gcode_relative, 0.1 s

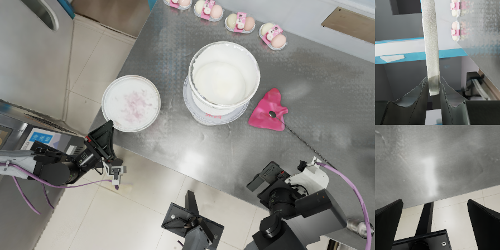R 243 -436 238, 55 -14 -82, -26 -97 0, 86. L 219 80 200, 92 -39 -10, -8 7 -99, 14. Camera 208 -192 824, 17 7 -98, 40 -92 0

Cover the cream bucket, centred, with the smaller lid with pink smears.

T1 G91 G1 X0.0 Y0.0 Z0.0 A0.0 B0.0 C0.0 S87.0
T2 G91 G1 X12.4 Y6.7 Z19.9 A-0.3 B-0.1 C-0.9 S0.0
